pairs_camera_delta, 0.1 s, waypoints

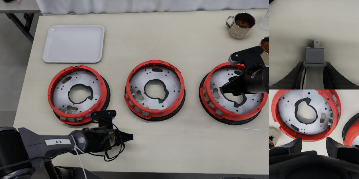R 322 -19 703, 6 3 100, -96 27 5, 50. L -84 173 837, 4 18 98, 100 -5 -3, 24. Camera 853, -7 -38 -92

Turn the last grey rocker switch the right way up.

R: position x=-1 y=-1 z=+0 rotation rx=-0.6 ry=-0.2 rz=+0.3 grip=+1 | L: position x=-1 y=-3 z=-7 rotation rx=+0.3 ry=-0.1 rz=-0.4 grip=-7
